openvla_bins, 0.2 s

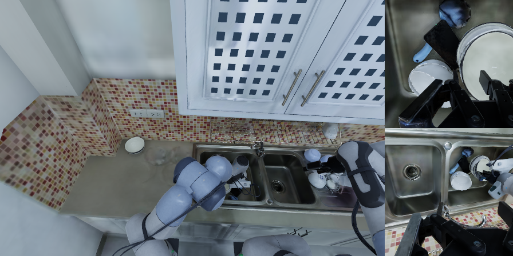R 590 215 855, -32 43 85, -95 -19 -26, 88. L 285 373 1237, 1 56 83, -100 3 0, 40. Camera 1345, 0 -67 -74

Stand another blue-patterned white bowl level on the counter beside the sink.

128 128 128 128 128 128 255 129 135 138 128 128 128 117
